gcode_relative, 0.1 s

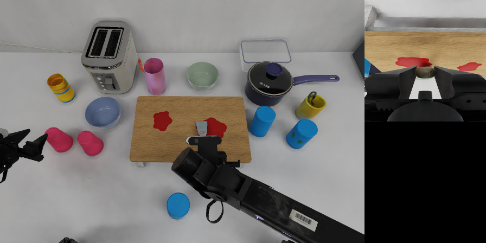R 274 -67 158, 66 0 -75, 0 100 -1, 28. L 318 422 197, 84 -23 -49, 26 97 -1, 55. Camera 43 -12 789, 47 1 -88, 1 -100 -1

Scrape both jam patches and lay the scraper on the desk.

T1 G91 G1 X4.1 Y-0.1 Z0.0 A0.0 B0.0 C0.0 S0.0
T2 G91 G1 X0.0 Y0.0 Z0.0 A0.0 B0.0 C0.0 S56.2
